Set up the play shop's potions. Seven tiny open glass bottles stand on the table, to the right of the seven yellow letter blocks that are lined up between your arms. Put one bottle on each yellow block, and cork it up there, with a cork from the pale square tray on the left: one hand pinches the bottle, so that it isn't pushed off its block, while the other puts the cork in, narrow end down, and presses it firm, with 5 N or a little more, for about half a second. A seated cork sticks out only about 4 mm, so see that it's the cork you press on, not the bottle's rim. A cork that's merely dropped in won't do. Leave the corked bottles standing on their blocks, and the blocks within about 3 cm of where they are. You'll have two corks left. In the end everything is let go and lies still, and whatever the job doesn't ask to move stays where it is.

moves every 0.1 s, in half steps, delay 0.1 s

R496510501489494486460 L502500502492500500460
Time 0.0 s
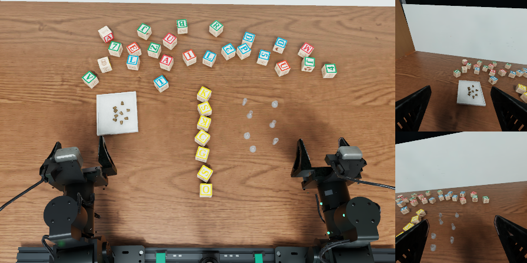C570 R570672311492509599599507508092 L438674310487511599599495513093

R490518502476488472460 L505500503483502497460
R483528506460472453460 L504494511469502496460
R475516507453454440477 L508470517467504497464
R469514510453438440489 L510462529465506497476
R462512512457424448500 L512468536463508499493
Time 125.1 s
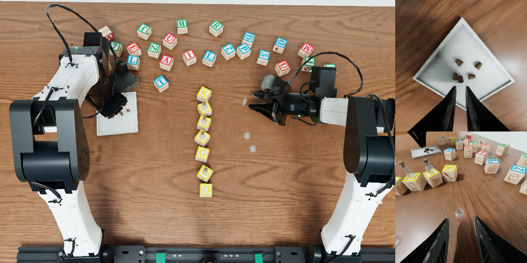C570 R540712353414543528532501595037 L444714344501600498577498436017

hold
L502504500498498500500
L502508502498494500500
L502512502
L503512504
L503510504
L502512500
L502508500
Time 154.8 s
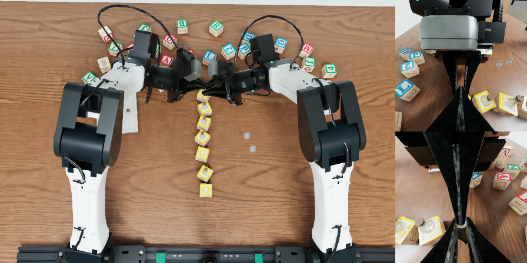C570 R506709358410543497497501600014 L509702358591540502503499400000

L479610488479490525500
L477612486479490527500
L477612488479490527500
L477612488479490527500
L477612488479490527500
L477612488479490527500
L477612488479490527500
L477612488479490527500
L477612488479490527500
L477612488479490527500
L477610488479490527500
L477612488479490527500
L477612488479490527500
L488570492487494515500
L498530498495498505500
L500500500500500500500
L501474504506500499500
L501462506508500498500
L502454508512500498500
L501450506512500498500
R500498500 L503450505512500498500
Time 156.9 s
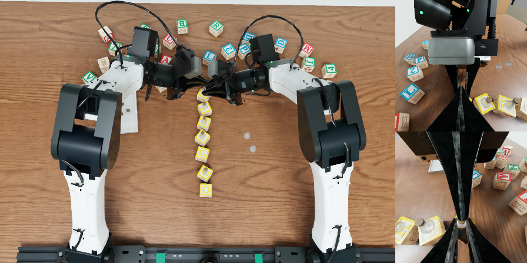C570 R506709358410543497497501600014 L509697359592539504503503400000

R500494502500500502518 L484462503508500498500
R500490502502500502518 L464472501
R499474504507500503510 L451484500498500500500
R497456507511500504500 L438486509500498500500
R498442509513500505500 L425486513500486508517
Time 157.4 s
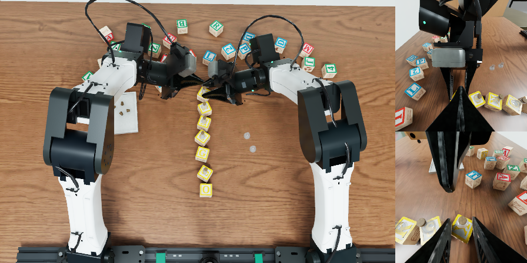C570 R506706358410543497497500600031 L504693357592540502503499400000

R497438507513500505500 L412492510497474517517
R499444504513500503500 L411502502492450532511
R500450500511500504500 L413520495485432544500
R512470500505500503500 L421536494469414549500
R527486501498500500500 L420550498459402551500
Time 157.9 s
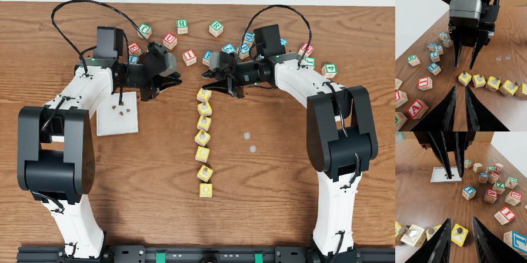C570 R506695358409541501497491600031 L489689356580553527529504404016

R549500500492498500500 L418558498453394548500
R569498510494500501500 L418560498451392549500
R582492512503502504509 L414554499450390545500
R586498499505502505509 L407552496448388543500
R580506463505506505505 L404544499448388537500
